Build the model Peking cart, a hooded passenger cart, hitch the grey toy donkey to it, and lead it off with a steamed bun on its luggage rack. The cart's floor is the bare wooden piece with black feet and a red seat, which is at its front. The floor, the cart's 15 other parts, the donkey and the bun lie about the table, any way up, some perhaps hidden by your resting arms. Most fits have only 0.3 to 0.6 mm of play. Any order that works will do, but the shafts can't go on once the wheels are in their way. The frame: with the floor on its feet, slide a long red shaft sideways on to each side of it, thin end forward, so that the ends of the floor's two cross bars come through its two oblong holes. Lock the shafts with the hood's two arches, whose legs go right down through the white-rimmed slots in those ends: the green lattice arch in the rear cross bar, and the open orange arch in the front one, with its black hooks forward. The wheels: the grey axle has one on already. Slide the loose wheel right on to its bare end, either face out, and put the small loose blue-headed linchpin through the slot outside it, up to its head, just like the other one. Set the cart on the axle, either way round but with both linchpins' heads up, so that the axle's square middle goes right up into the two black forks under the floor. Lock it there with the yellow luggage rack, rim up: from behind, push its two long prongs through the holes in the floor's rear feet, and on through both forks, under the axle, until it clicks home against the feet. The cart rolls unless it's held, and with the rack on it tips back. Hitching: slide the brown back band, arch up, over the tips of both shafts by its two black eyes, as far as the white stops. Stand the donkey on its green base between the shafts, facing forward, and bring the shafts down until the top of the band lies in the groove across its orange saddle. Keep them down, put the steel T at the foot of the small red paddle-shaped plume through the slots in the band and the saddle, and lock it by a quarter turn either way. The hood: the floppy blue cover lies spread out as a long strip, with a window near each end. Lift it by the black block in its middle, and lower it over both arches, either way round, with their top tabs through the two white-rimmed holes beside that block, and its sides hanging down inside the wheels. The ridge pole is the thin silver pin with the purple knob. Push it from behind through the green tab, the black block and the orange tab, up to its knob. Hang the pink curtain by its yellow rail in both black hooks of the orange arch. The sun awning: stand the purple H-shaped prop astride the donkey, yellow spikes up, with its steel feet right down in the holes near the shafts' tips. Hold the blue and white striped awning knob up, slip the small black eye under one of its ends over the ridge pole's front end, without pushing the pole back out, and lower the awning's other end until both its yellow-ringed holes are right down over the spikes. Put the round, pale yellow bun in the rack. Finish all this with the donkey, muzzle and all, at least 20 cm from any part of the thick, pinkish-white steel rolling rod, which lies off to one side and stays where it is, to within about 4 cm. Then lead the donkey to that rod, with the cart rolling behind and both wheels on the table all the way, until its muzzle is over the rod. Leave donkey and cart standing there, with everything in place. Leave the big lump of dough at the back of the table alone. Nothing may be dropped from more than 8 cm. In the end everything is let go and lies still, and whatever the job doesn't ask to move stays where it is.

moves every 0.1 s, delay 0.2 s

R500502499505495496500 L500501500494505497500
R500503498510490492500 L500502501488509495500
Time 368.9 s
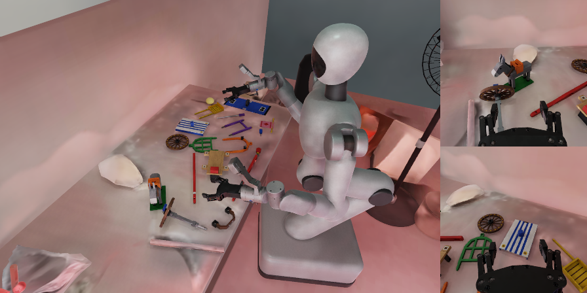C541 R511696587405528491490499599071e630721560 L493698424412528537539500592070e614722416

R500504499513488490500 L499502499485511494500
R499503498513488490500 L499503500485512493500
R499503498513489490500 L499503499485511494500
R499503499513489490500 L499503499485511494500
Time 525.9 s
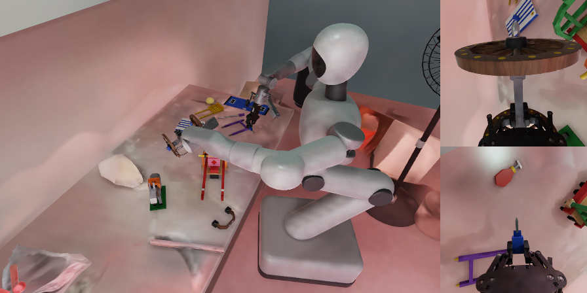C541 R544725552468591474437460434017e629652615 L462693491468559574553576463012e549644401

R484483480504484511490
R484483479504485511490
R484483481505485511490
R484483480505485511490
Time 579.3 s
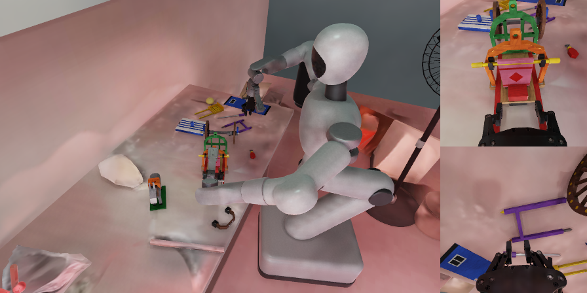C541 R546728592493599508407496464020e623645615 L498729475504551586600500495055e557658388

R482502534503496501500
R483503534503497501500
R483504533503497501500
R481505532503497500500
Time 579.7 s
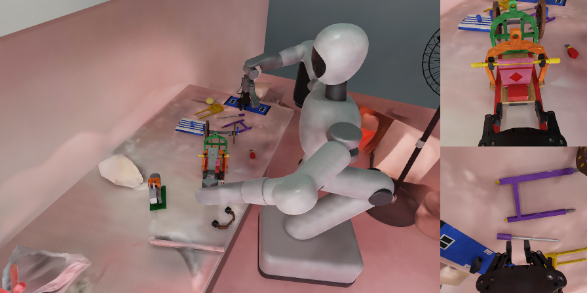C541 R539729605490599512409496458020e620644615 L498729475504551586600500495055e557658388

R481505531503497500500
R480506530503497500500e482500497
R479507530503497500500e480501497
R478507528503497500500
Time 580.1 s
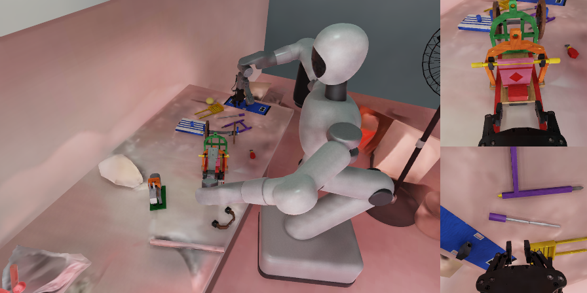C541 R530730618489598515412497453020e614642614 L498729475504551586600500495055e557658388

R477508528503497500500
R475509526503497500500
R478509524503498500500
R486506516
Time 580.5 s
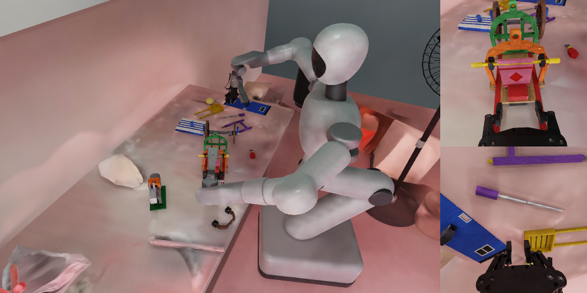C541 R520733628487598518414498449020e605642612 L498729475504551586600500495055e557658388

R489506512501499499500
R488506511501499500500
R488506510502499500500
R491506509
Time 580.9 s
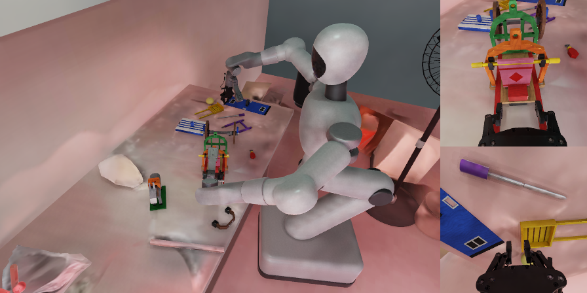C541 R514735634486597519415498447020e598642609 L498729475504551586600500495055e557658388

R492505507
R494504506501499500500
R495503505
R496502505
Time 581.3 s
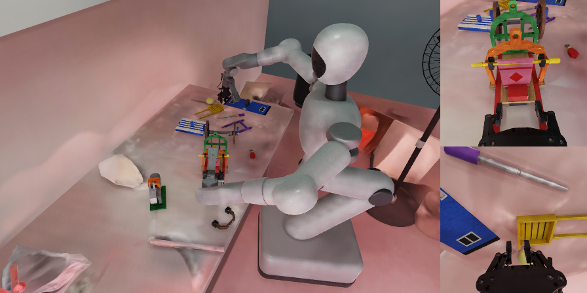C541 R511737636486597521416499446020e593643607 L498729475504551586600500495055e557658388

R496502505
R495503504
R496502503
R498501501
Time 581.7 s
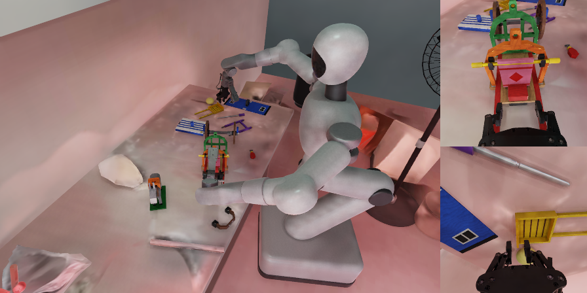C541 R509738638486597521416499446020e591644606 L498729475504551586600500495055e557658388

hold
hold
hold
R498510502
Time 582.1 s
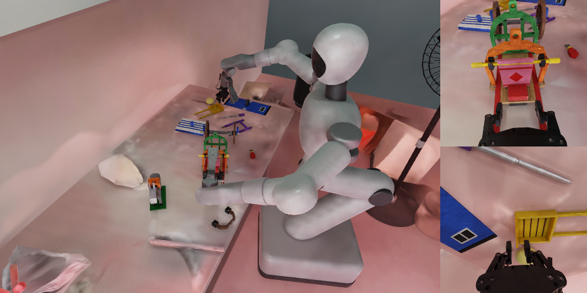C541 R508738638486597521416500446020e589645605 L498729475504551586600500495055e557658388

R497517504
R500514503
R500512503
R499512504
R500513504
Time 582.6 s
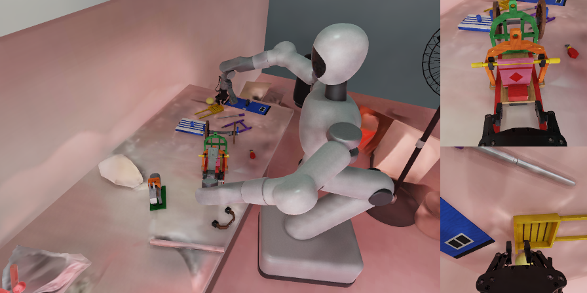C541 R507743639485597521416499446020e587647604 L498729475504551586600500495055e557658388

R501511503
R501507502
R501505502
R500506503
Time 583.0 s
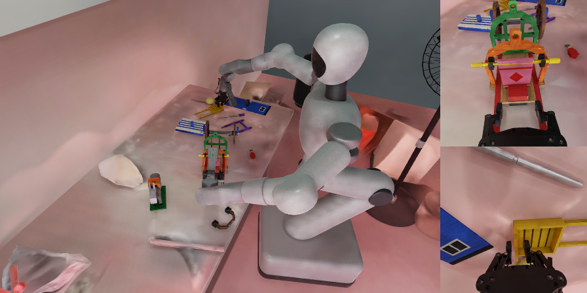C541 R507747640486597521416499446020e585649603 L498729475504551586600500495055e557658388

R501505502
R501505502
R500506502
R500506502
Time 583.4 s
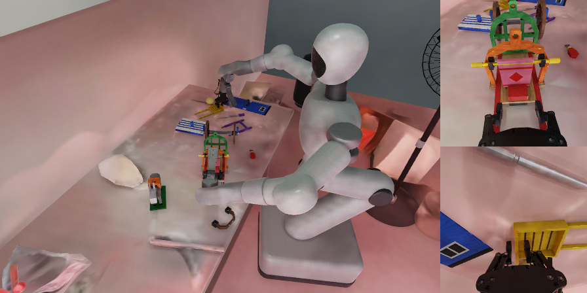C541 R506749641485597521416499446020e584650602 L498729475504551586600500495055e557658388

R501503502
R501501501
R501500501501499500480
R501500501501499500480
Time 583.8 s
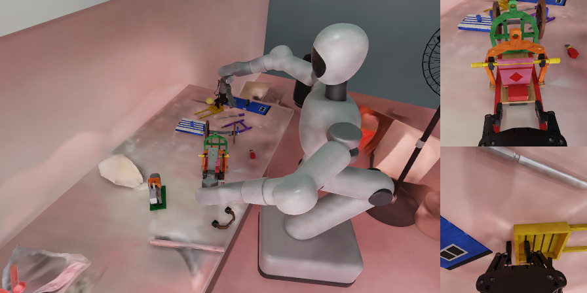C541 R506750641486597521416499446020e583651601 L498729475504551586600500495055e557658388

R501500501500500500490
hold
hold
hold
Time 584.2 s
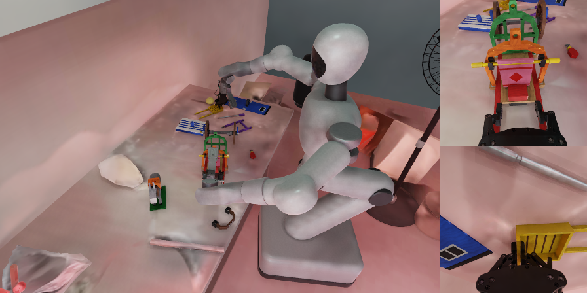C541 R506750641486597521416499445005e585650602 L498729475504551586600500495055e557658388

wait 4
R501485498500496500496
R502470495500492500496
R500464495500491501496
R499468491500487501496
R501471489500483500496
R501476487500481501496e519494510
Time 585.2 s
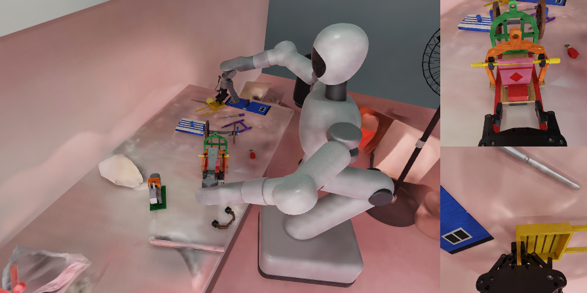C541 R508739639483597519425500434005e590645605 L498729475504551586600500495055e557658388

R501480488500481501496e519497509
R501487485498482501496
R501490486499482501496
R502495487500481501496
